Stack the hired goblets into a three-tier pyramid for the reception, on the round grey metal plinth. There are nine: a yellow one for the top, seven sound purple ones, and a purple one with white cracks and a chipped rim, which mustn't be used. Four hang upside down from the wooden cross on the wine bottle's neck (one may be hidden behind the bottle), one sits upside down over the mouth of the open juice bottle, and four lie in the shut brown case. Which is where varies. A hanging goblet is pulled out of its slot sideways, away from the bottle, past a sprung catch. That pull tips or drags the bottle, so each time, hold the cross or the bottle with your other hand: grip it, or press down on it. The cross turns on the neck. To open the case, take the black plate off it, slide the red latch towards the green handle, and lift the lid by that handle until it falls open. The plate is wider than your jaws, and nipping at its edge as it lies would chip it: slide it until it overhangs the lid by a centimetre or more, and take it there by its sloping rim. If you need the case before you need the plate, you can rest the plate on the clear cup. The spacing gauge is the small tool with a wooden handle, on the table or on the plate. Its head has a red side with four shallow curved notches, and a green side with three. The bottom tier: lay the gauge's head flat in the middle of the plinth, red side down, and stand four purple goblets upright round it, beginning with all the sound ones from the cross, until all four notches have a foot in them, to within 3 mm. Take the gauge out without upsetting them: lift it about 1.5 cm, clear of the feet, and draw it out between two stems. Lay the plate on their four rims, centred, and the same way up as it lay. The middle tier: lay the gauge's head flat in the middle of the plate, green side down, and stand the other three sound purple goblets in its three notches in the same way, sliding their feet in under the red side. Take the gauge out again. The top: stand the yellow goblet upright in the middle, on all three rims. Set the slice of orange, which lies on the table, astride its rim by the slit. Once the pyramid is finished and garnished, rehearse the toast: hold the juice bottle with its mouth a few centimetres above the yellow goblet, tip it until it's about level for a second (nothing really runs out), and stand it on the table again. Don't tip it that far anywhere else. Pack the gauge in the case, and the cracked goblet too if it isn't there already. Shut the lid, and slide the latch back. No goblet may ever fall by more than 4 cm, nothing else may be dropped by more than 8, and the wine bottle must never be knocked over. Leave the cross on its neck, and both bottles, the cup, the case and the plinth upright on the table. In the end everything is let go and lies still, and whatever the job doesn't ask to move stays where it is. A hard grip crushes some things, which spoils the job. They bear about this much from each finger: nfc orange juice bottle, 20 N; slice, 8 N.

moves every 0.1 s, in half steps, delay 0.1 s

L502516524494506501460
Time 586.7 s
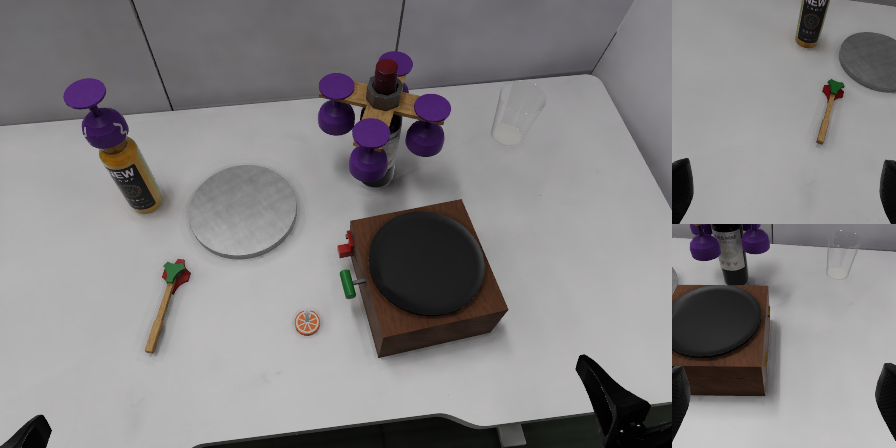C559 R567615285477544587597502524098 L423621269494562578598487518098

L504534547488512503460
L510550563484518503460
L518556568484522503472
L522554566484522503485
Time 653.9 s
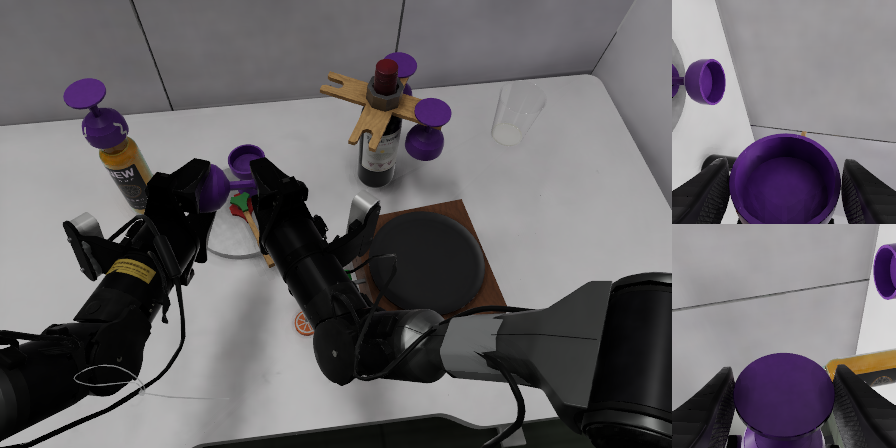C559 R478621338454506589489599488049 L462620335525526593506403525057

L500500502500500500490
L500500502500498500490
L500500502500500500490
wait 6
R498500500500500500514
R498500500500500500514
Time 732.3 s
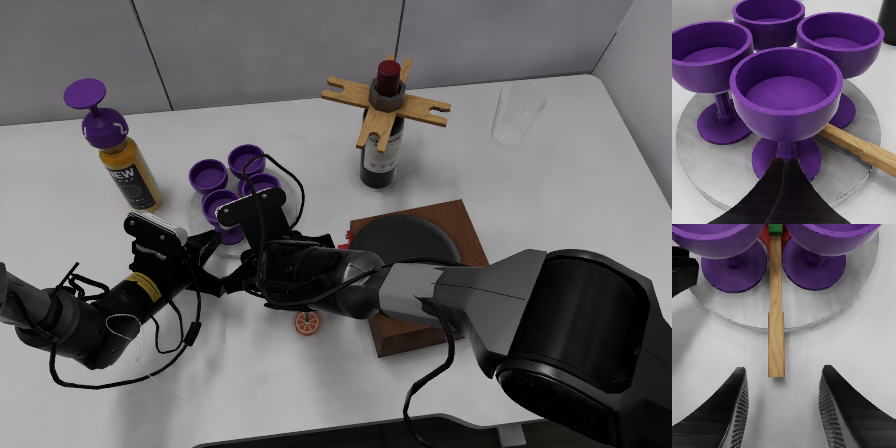C559 R477660333476583551590500543036 L456663342542546578589498454000

L509510515
L507510513
L505508509
L504506504
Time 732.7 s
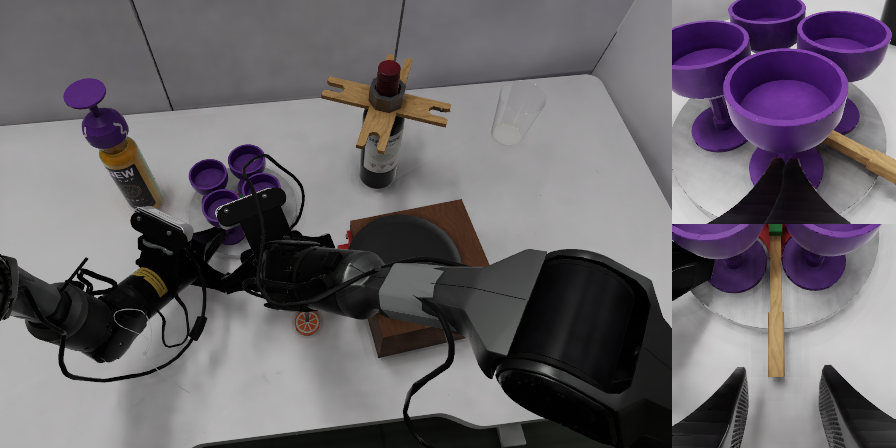C559 R477660333476583551590500543036 L458664344542546578588498453000

L502504502
hold
hold
hold
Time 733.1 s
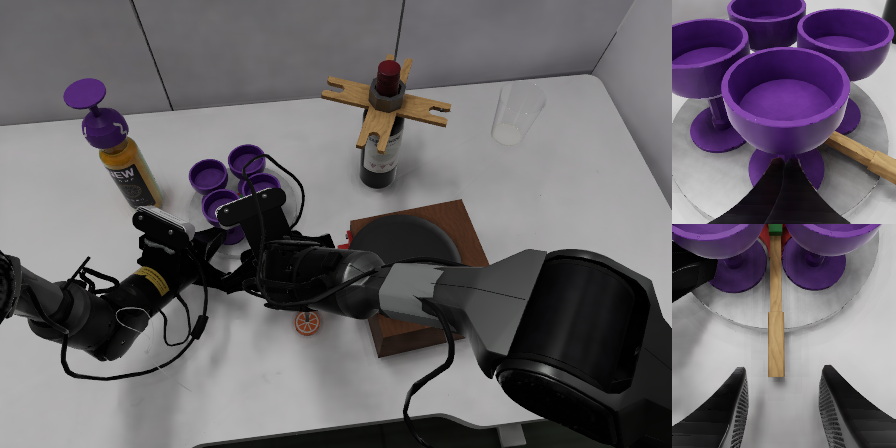C559 R477660333476583551590500543036 L458665345542546578589499453000

hold
hold
hold
hold
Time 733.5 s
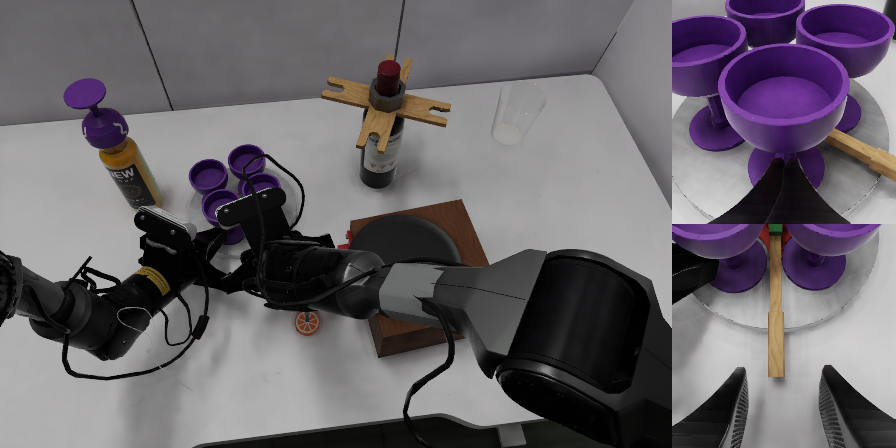C559 R477660333476583551590500543036 L458665345541547578588499453000

L502500504
L505502509
L505504511
L505508511
L505508509
L503506506
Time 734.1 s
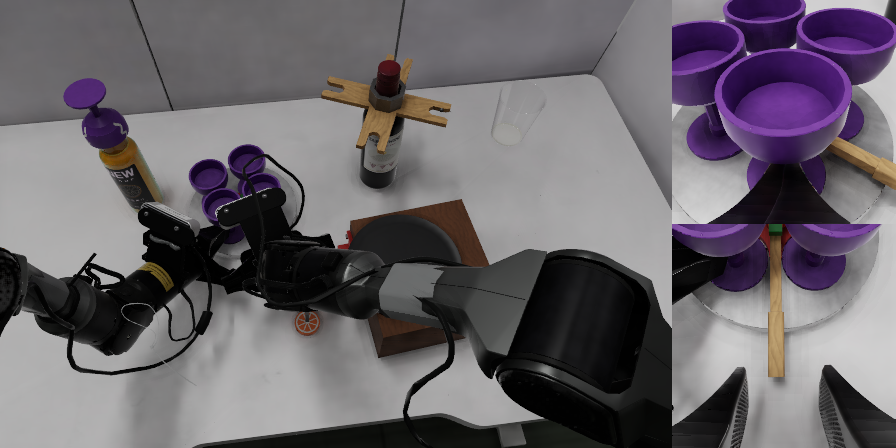C559 R477660333476583551590500543036 L459666347541547578588500453000

L502504502
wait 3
L497496494
L491490487
L484484474
L481476464
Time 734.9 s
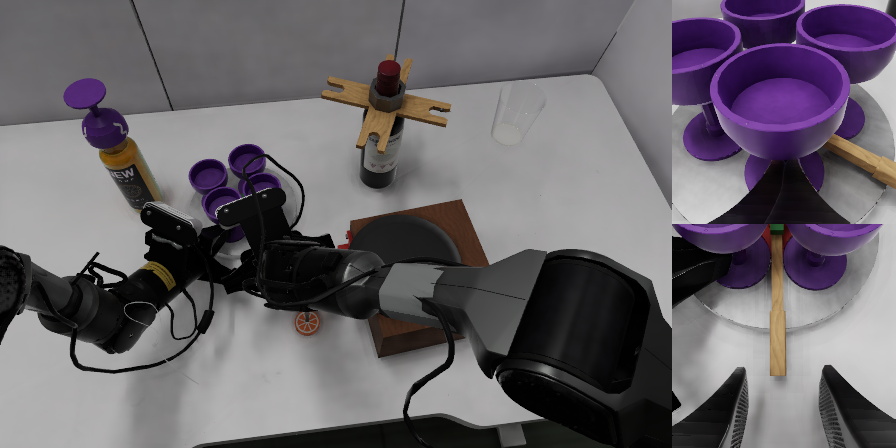C559 R477660333476583551590500543036 L459666346541547578588500453000

L477474470502502498500
L478474480504504496500
L475480512511506495500
L473484536513508493500
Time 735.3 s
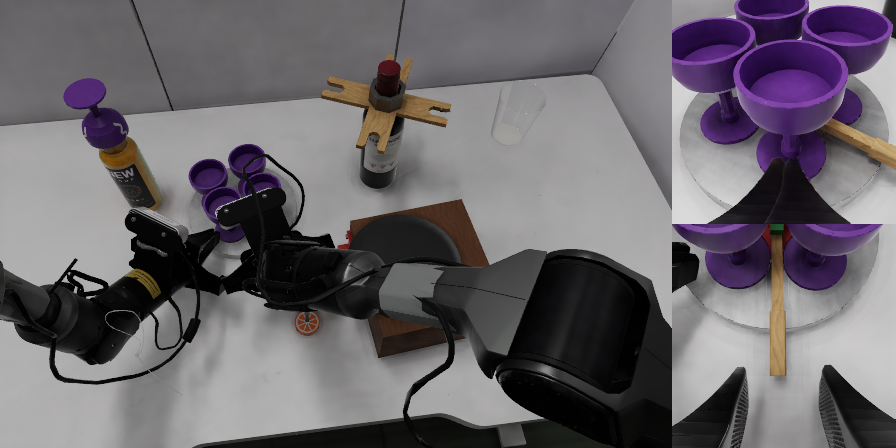C559 R477660333476583551590500543036 L455664343542547578588500453000

L469490549515508491500
L469496549513508491500
L474500538509508491500
L489502531507506495500
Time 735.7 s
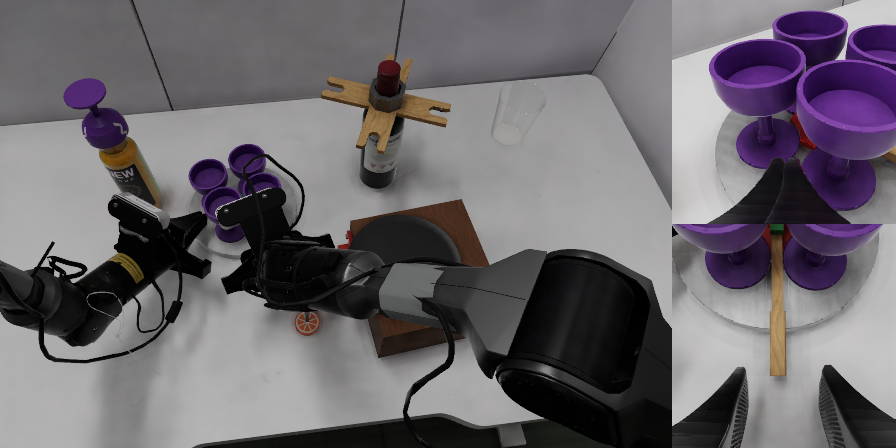C559 R477660333476583551590500543036 L450663351545541579587501450000

L502502524505504494500
L506502521
L507500513
L509500509
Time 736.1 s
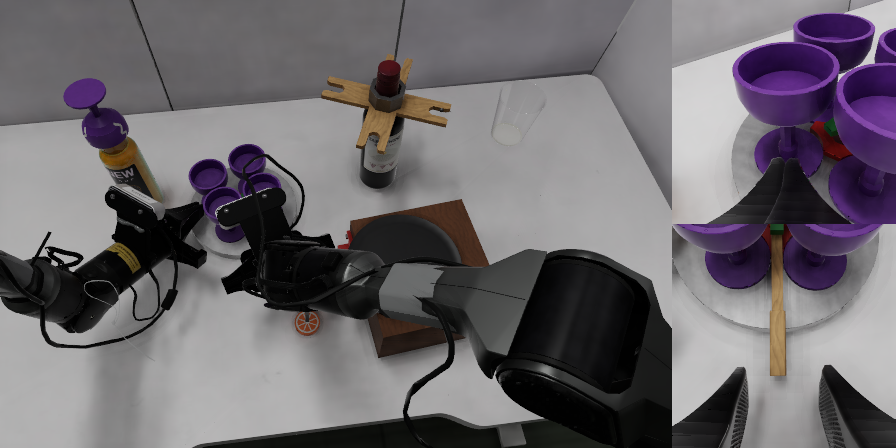C559 R477660333476583551590500543036 L449664355547538580586501449000

L511502509
L511504511
L511504513
L509504513
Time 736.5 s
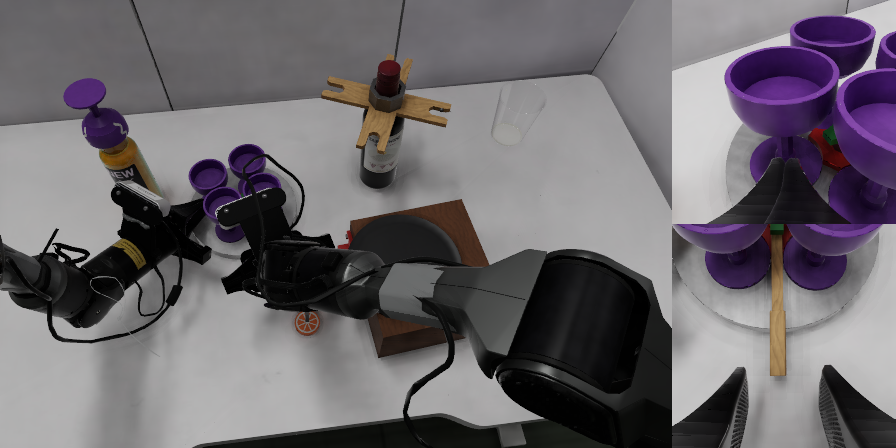C559 R477660333476583551590500543036 L450665357548537579585501448000

L503504506
hold
hold
hold
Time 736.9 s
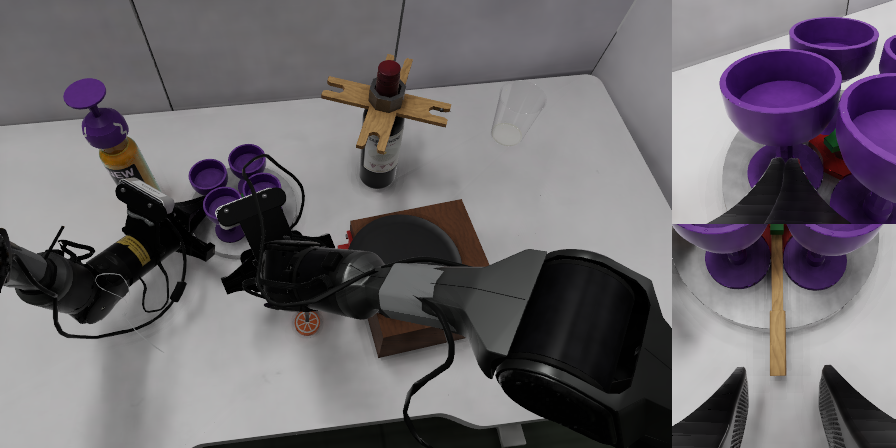C559 R477660333476583551590500543036 L451665358548537579585501448000

hold
L502502504
L503502506
L505502509
L505502511
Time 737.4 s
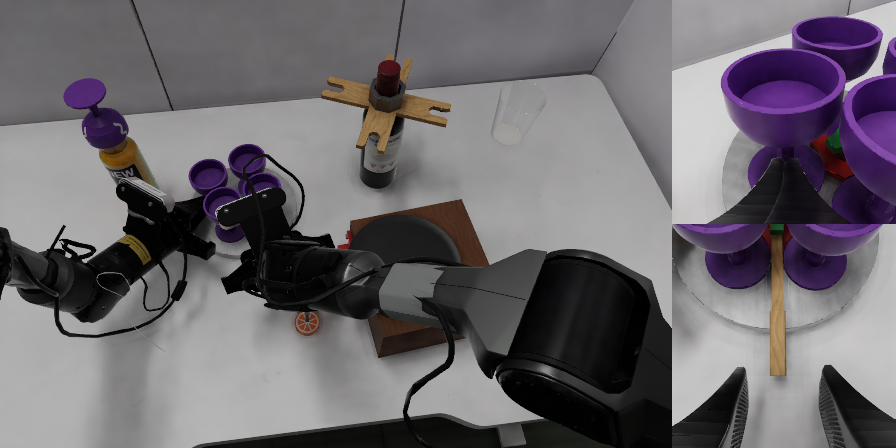C559 R477660333476583551590500543036 L451665359548537579586500448000

L505502511
L505502509
L503502506
L504502504
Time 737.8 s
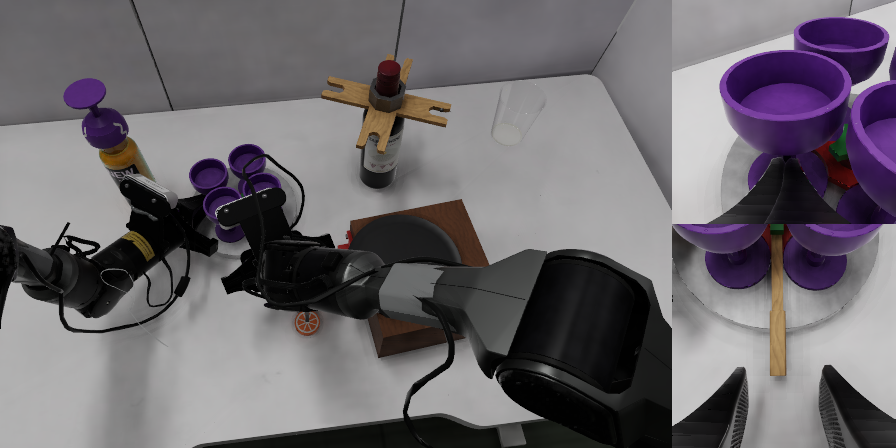C559 R477660333476583551590500543036 L452666361548537579586500448000

L502500504
hold
hold
hold
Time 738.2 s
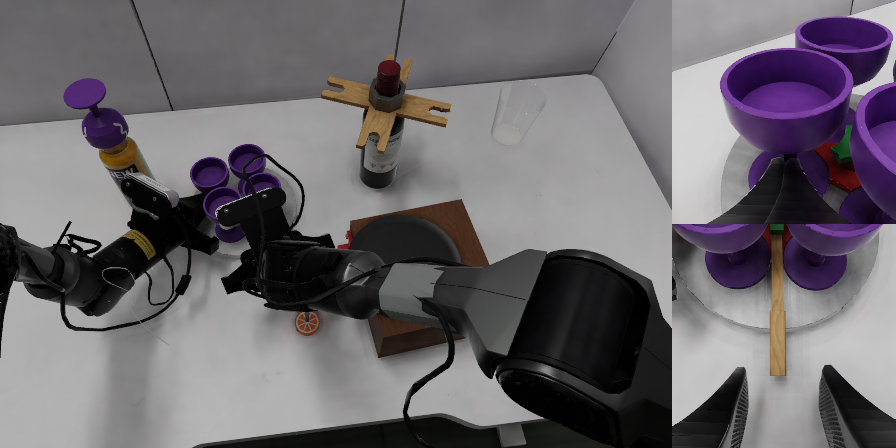C559 R477660333476583551590500543036 L452666361548537579586500448000

hold
L499494492
L493490483
L486484473
L481478464
L476464454502504500500
L473454445502506500500
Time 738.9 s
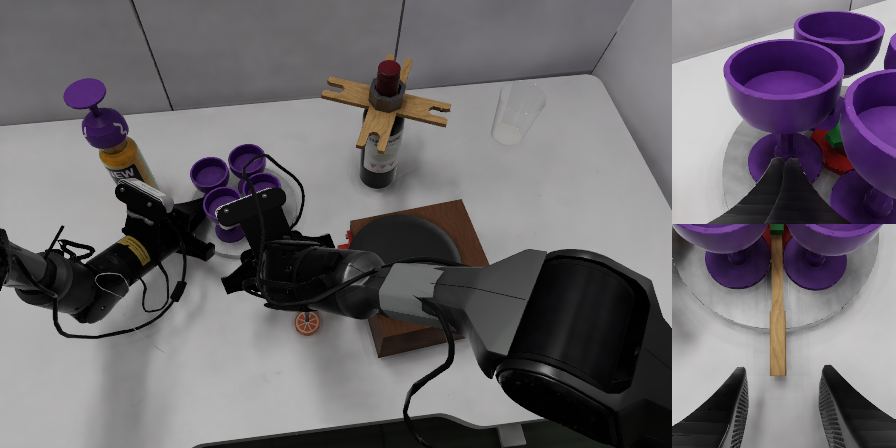C559 R477660333476583551590500543036 L450665357547539579586499449000

L472438427500512502500
L474426413496516502500
L478434414494516503500
L483454424491514505500
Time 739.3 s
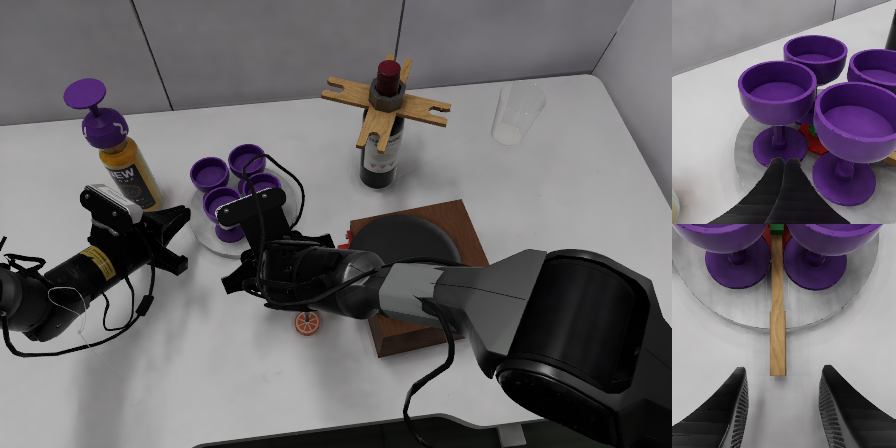C559 R477660333476583551590500543036 L445655347552540576583499444000

L488472437491510505500
L491480447493508505500
L493488461496504504500
L495492465496504504500
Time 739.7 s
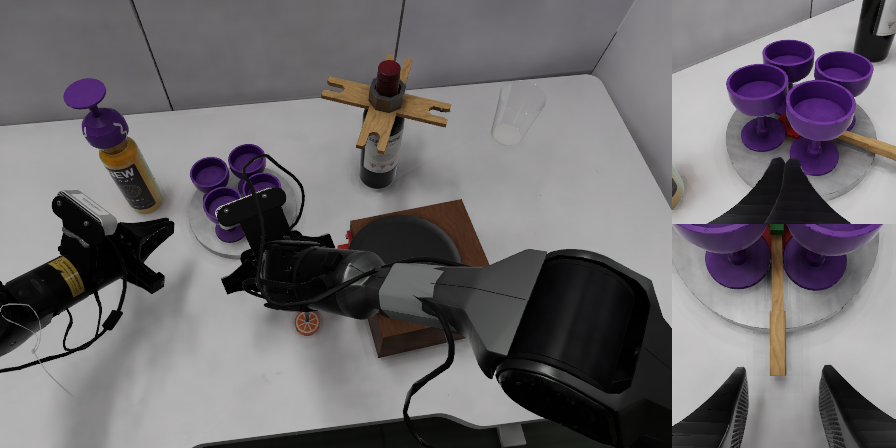C559 R477660333476583551590500543036 L443649338555543572580499440000

L495494469
L495494469496502504500
L495494471
L495494471498502504500
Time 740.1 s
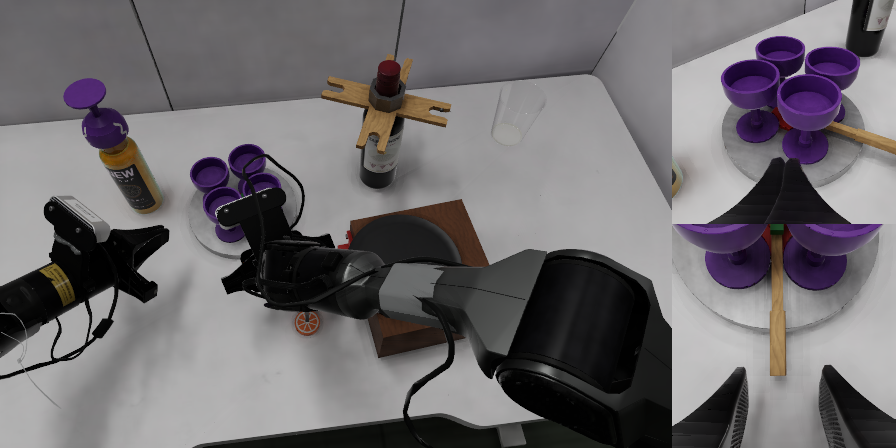C559 R477660333476583551590500543036 L443648335555545570579499439000

L494496473498502504500
L494496473
L496498480
L497500484
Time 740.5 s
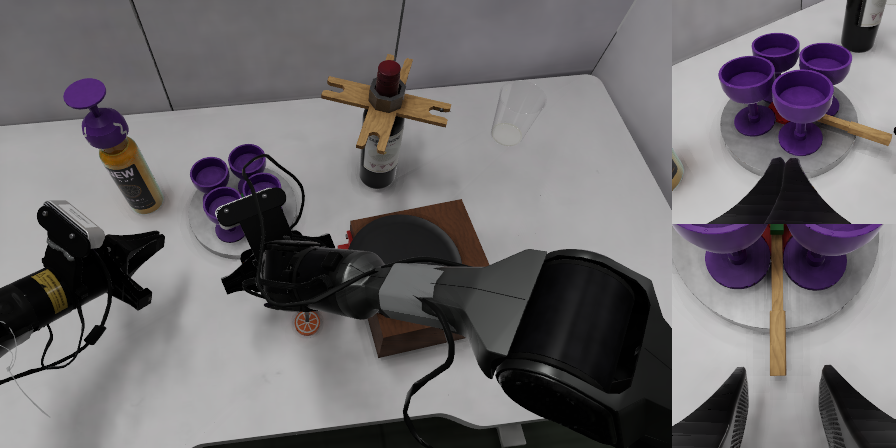C559 R477660333476583551590500543036 L442647332555546570579500438000

L499500488
L499500490
L499500490
L499500490
L501500492
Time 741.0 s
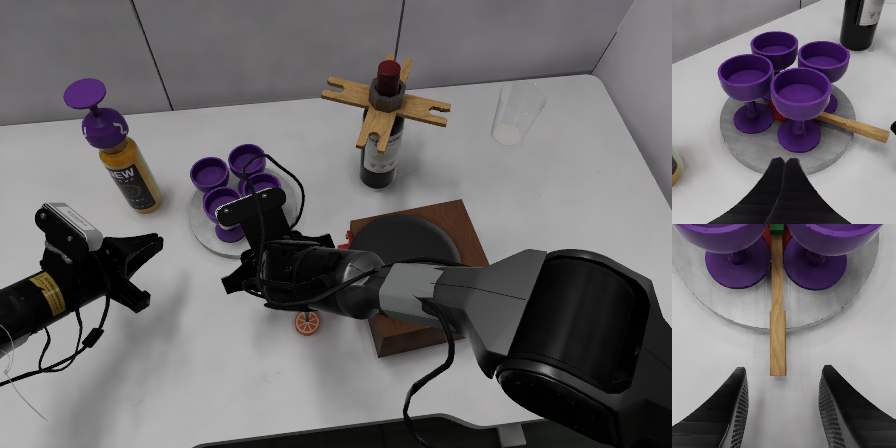C559 R477660333476583551590500543036 L442647331555546570579500438000

L500500496
hold
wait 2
R495514510
R491524515
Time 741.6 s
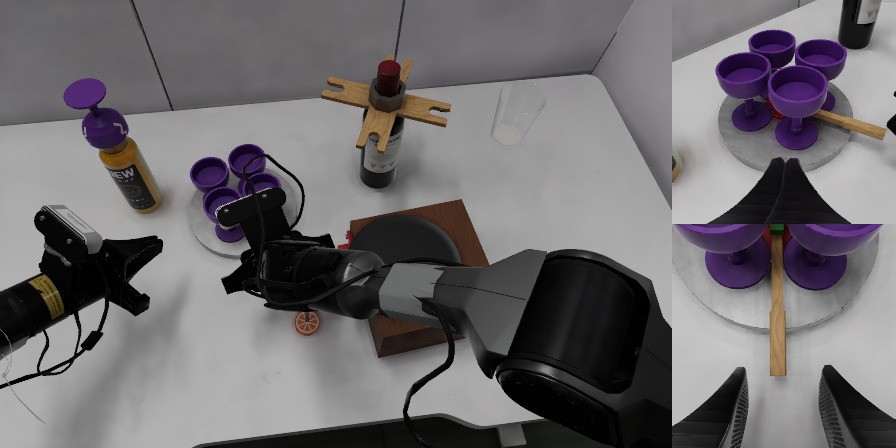C559 R477660333477583551590499543036 L442647331555547569579500438000

R486528519
R484518519
R486512521502502504500
R486508521
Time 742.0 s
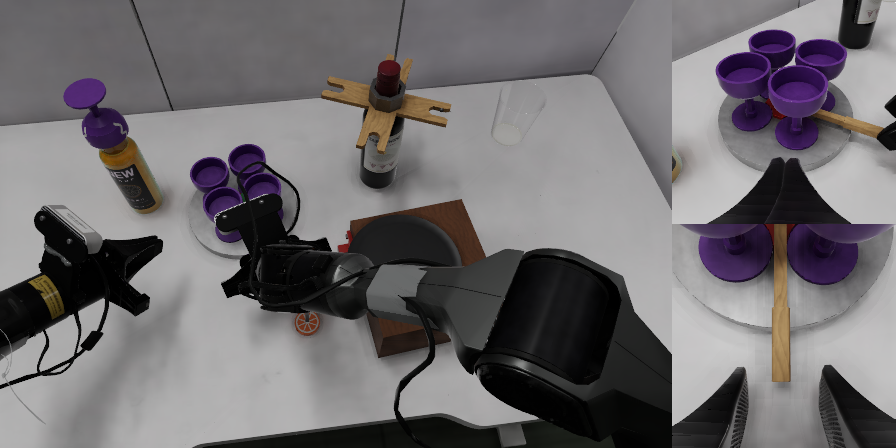C559 R476664333478584550590498543036 L442647330555547569579500438000

R486510519
R488510519
R488510519
R488510519
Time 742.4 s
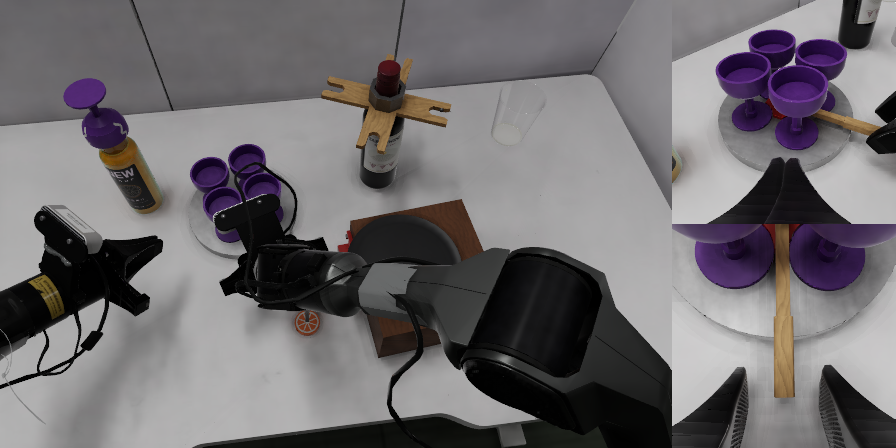C559 R475667335478584550590498543036 L442647330555547569579500438000

R488504517
R491500513
R493496511
R493496509
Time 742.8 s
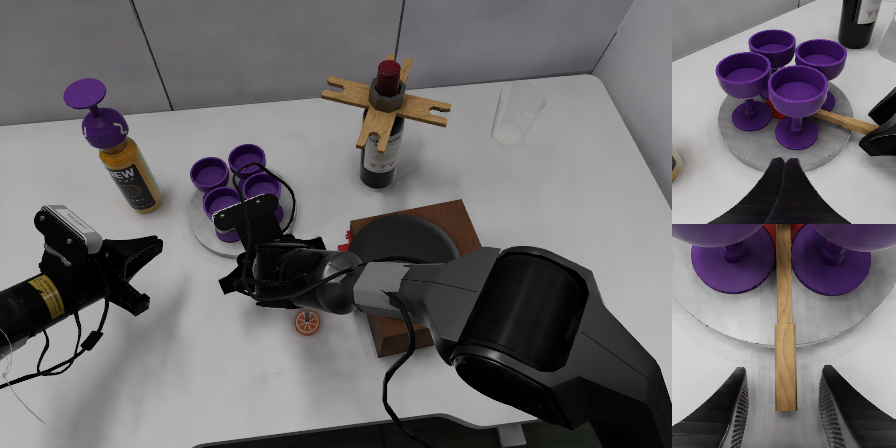C559 R474668336478584550590498543036 L442647330555547569579500438000

R493496509
R493496509
R495496508
R498498504500502502464
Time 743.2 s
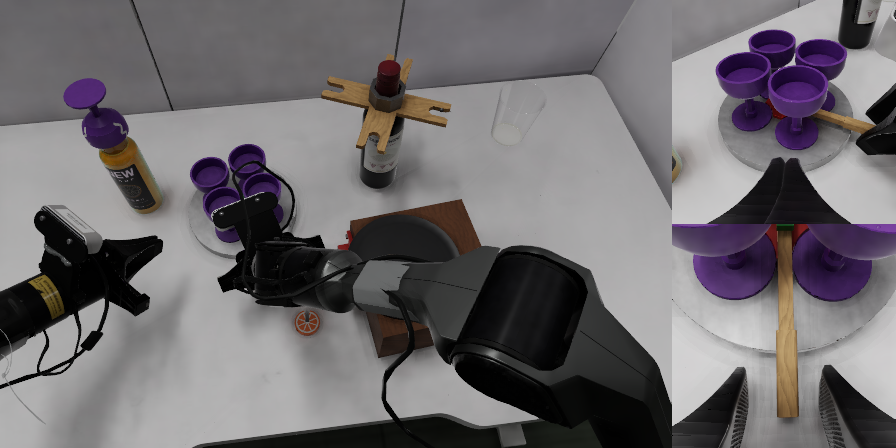C559 R474668337477583550591499543036 L442647330555547569579500438000

R500500502500502500464
R500500500500500500479
R500500500500500500490
R500500500500500500490
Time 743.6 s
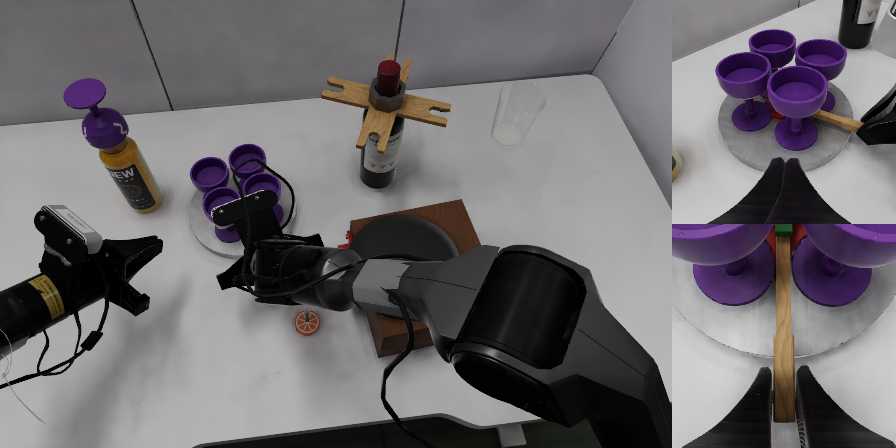C559 R473668337477583551591500542011 L442647330555547569579500438000

R500500500500500500490
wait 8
R500494500
R498490500
R498484502502500502490
R496480502
R496476502502500504490
R496472504
R496472502
R496474502
R496476502
R496478502
R496480502
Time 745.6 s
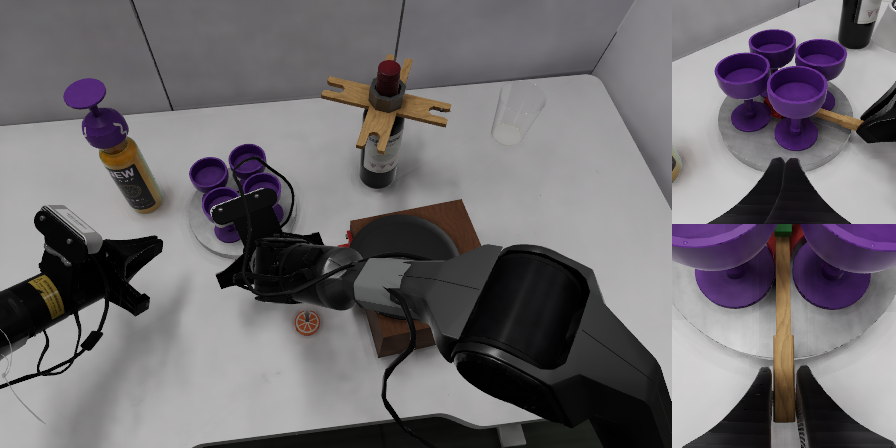C559 R473667337476583551591500542011 L442647330555547569579500438000

R496480502
R498482502
R500488500
R500496500
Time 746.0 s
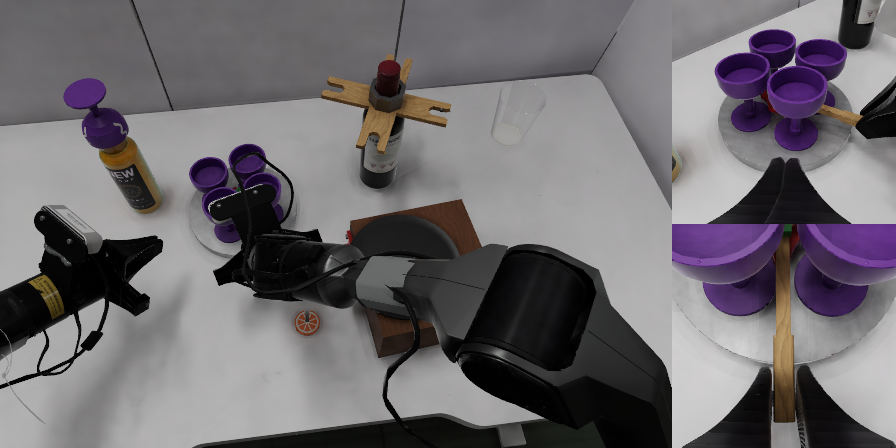C559 R473665338475582551591501542011 L442647330555547569579500438000

hold
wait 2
R505504494
R511506489
R514504481498498498490
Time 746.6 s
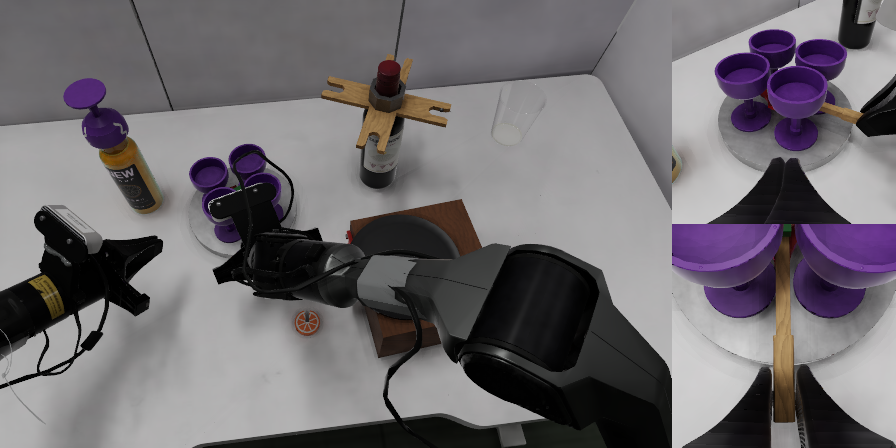C559 R473664338475582551591501542011 L442647330555547569579500438000

R516504477498498496490
R514502475498496496490
R515502471498496496490
R517502469498494496490
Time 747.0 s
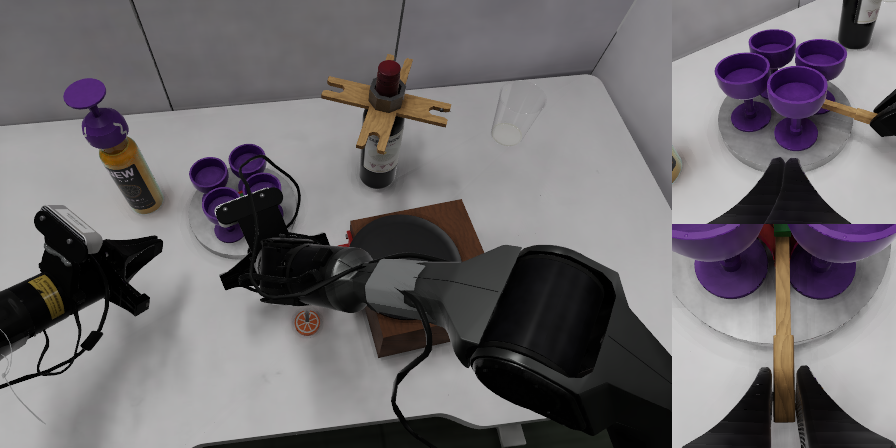C559 R476664335477583550591500542011 L442647330555547569579500438000

R517502467499494494490
R519502466499494494490
R517502465498494496490
R526502458497494494490 L526496502493498487517
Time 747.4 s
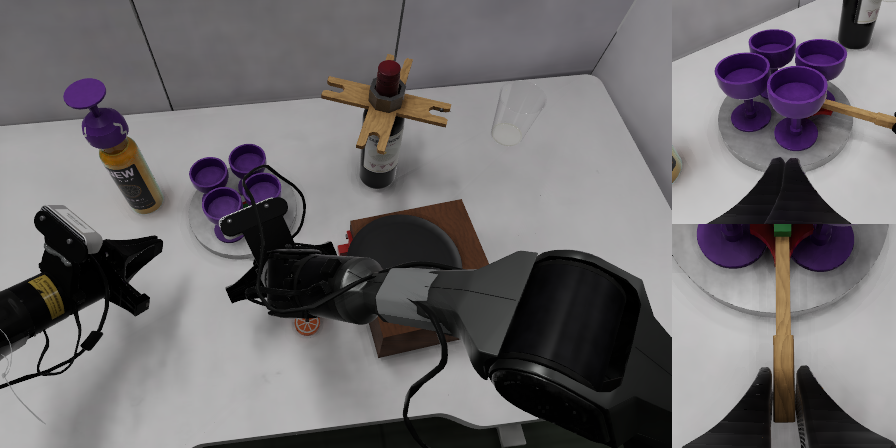C559 R478663330477584549590498544011 L442647330555547569579500438000

R531502451497492492490 L552494505486494473517
R533498445497490492490 L572492505479490462512
R534494441497490494490 L578492505478488458500
R537486445499492494490 L578494499476488456500
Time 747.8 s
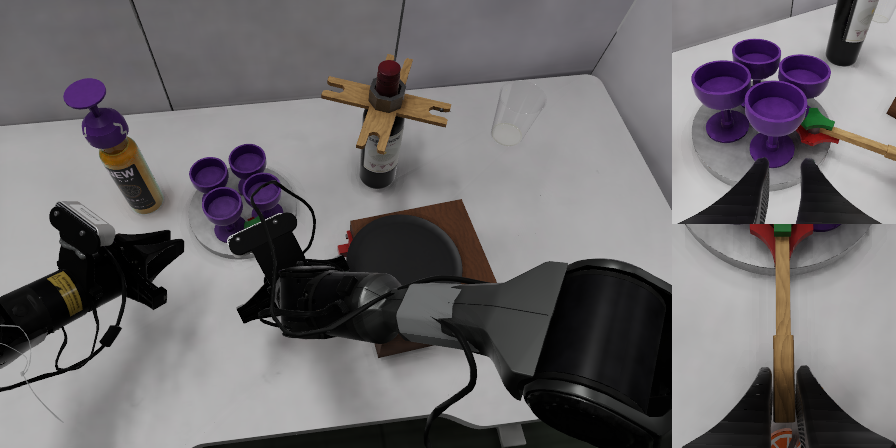C559 R483662323478586547588496548011 L449646331558544568580485441016

R541476449498492496490 L579498495474488455500
R546460476500498498490 L575500493472488457500
R548446498500502498490 L573500491472490459500
R539458508 L553500493479492470500
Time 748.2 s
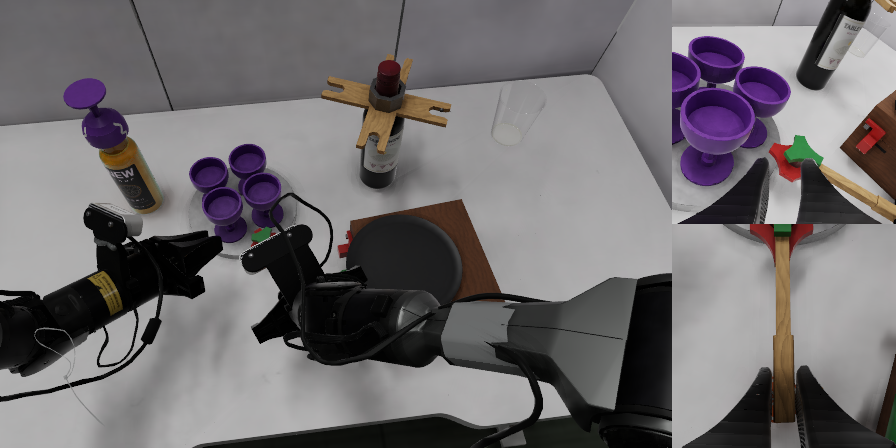C559 R487657317477586546586496551011 L460645331563540567578463449016

R543458518500504496490 L545502492482492474500
R546454524499506494490 L543502490482494476500
R549444531499504494490 L547504486480494474500
R536458521 L535504491486496481500
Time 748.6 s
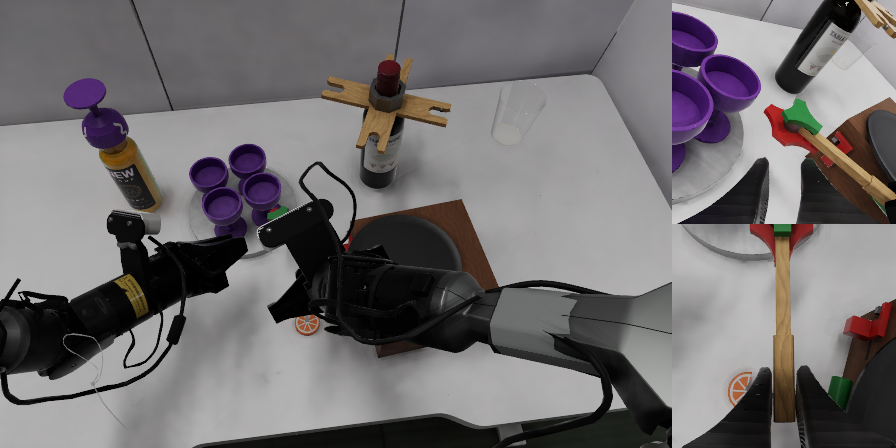C559 R494647320479586547587495549011 L469644329566538565572445459016

R530454525 L535504489486494481500
R528446529 L539504488484494478500
R533434537 L546504484480494476500
R524450526 L533504489486496481500
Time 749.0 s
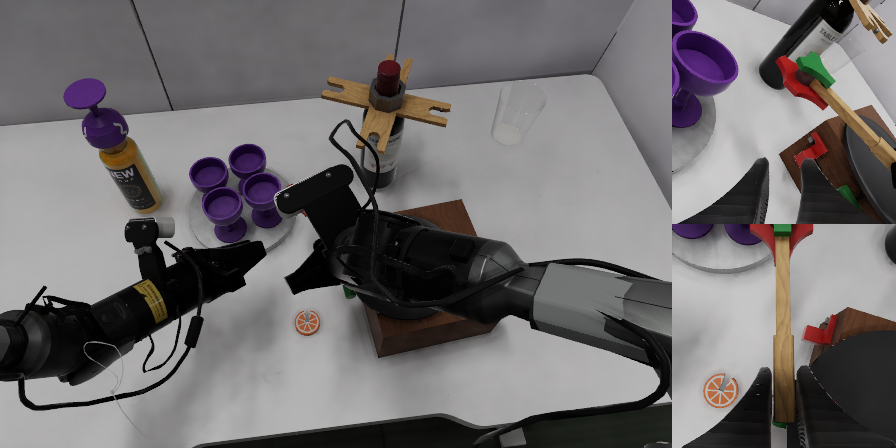C559 R500638325481586547588494548011 L475644327568536564567434466016

R524450524 L537504485484494480500
R526444524498498502490 L544506480480494476500
R526446524 L544506478480494478500
R528446521 L549508474474492474500
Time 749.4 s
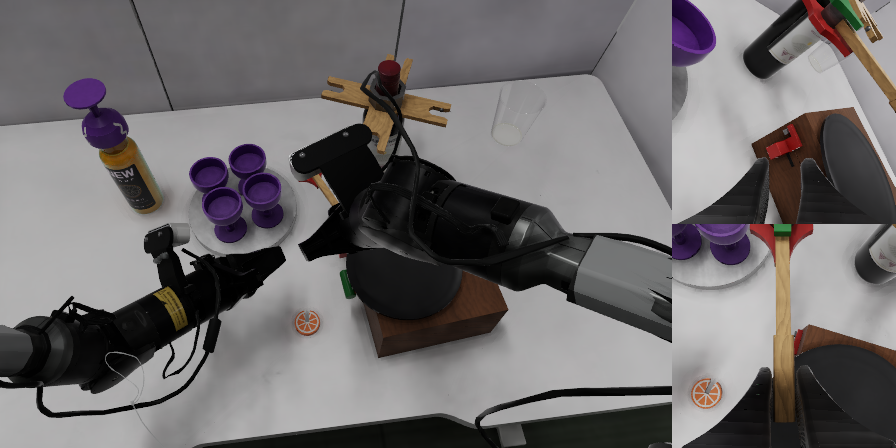C559 R504629329480587546587494548011 L482644325570535563560424475016

R529450515500496502490 L555508469470492471500
R519468510 L560510461467490467500
R510482505 L560510459465490467500
R502496502 L539508471476492478500
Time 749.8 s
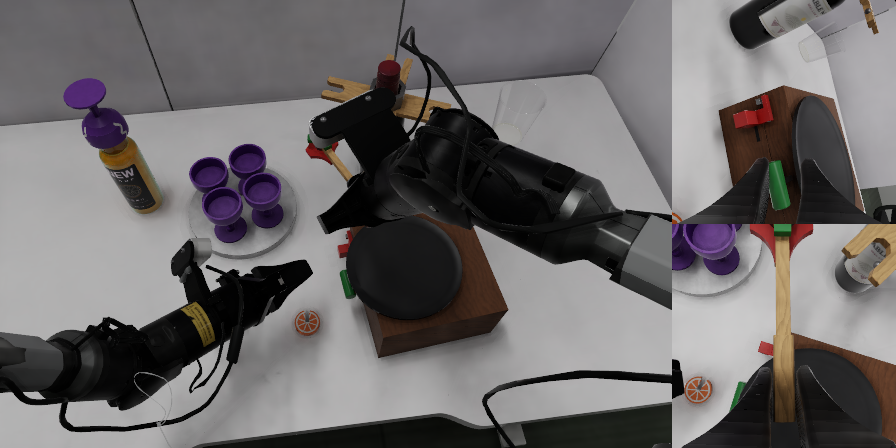C559 R508621331479587545587495549011 L491645319572534560548413491016

L532508475478492480500
L531510473480494482500
L533510471478494482500
L524508478483496486500
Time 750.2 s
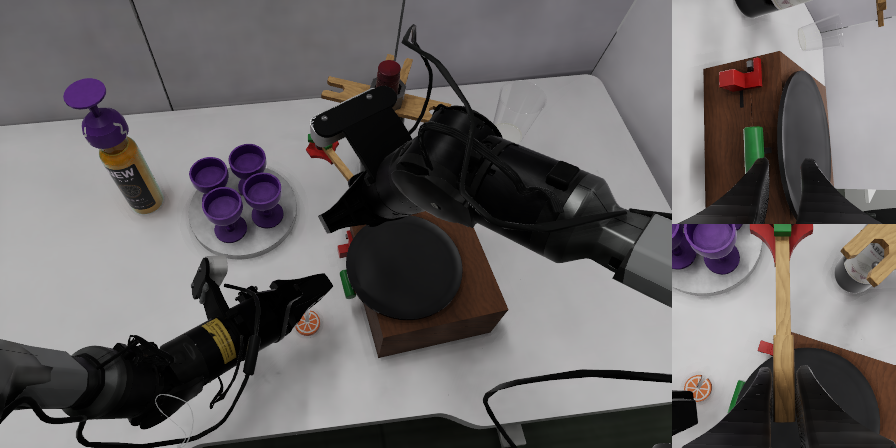C559 R508621331479587545587495550011 L496646315573533559539408504016

L520508482487496489500
L516508483489496491500
L516508483489496493500
L515508485491496493500
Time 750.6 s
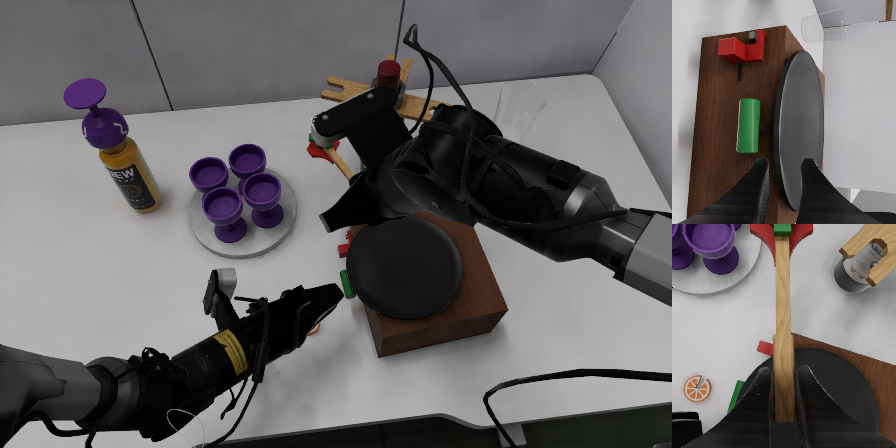C559 R508621331479587545587495550011 L500646312574533558531406514016

L513510485491498493500
L513510485491498493500
L511508485493498493500
L509506489494498495500
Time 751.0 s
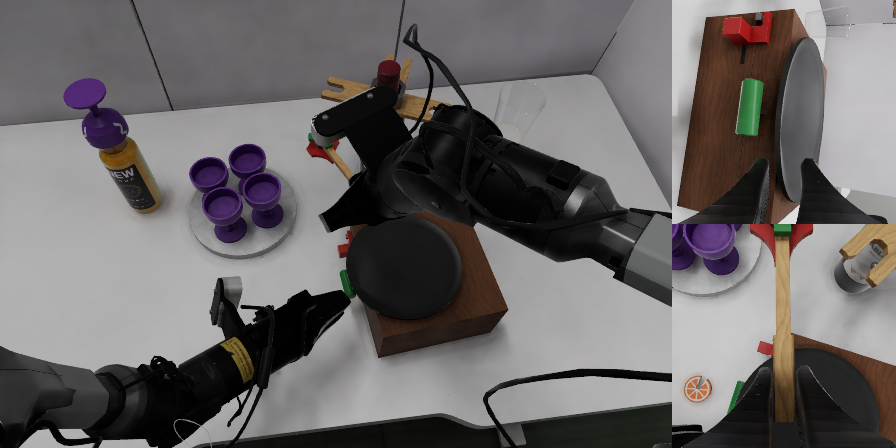C559 R508621331479587545587495550011 L501647310574533558528406519016

L505506494
L502506498
L502506498
L502506498
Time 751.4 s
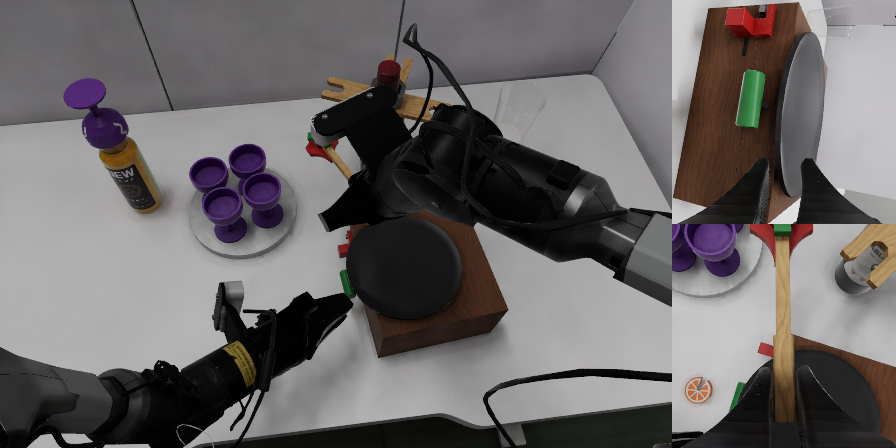C559 R508621332478587545587496550011 L502647309574533558526406521016

L502506498
L502504498
hold
hold
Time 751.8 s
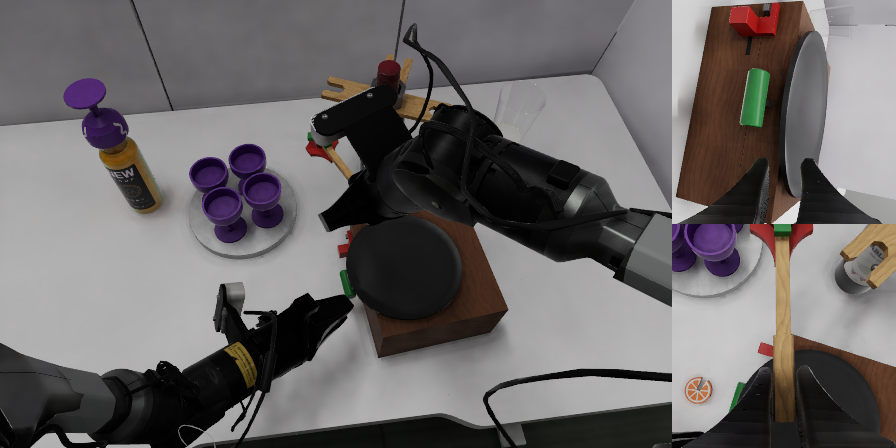C559 R508621332478586545587496550011 L502647309574534558526406522016

hold
hold
L511504507
L521510516
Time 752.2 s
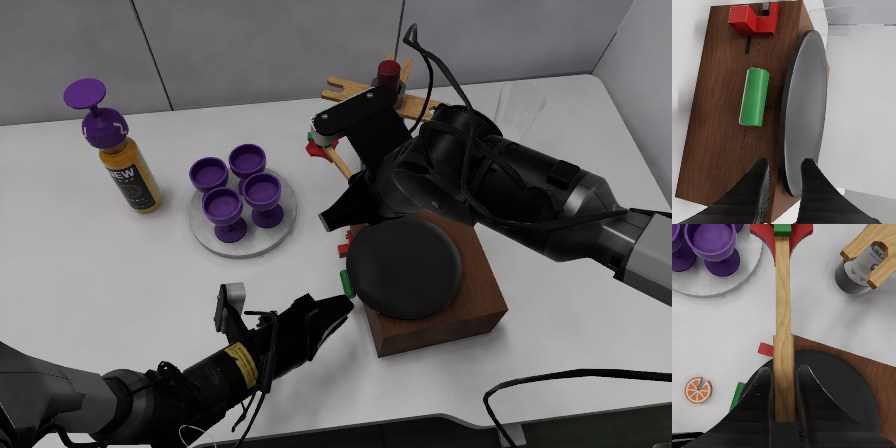C559 R508621332478586545587496550011 L502647309574533558525406522016

L519506516
L522502520
L522502520
L522504520
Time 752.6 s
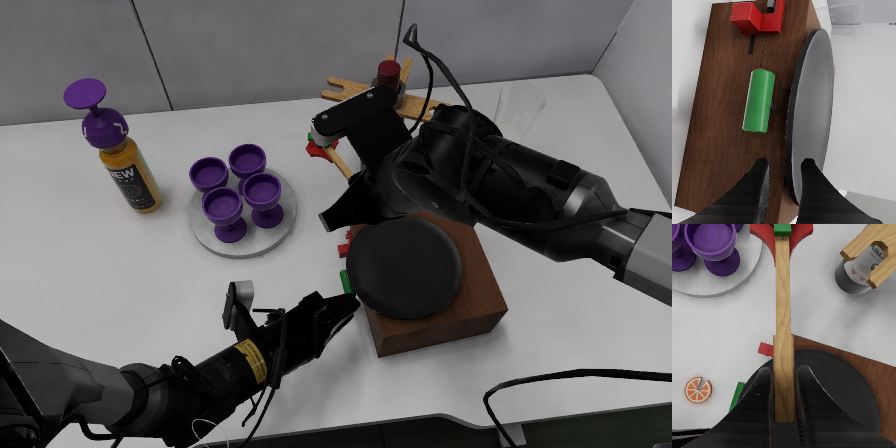C559 R508621331478587545587496550011 L504649310574534558526406522016

L517502514
L513504513
L515504513
L517504516
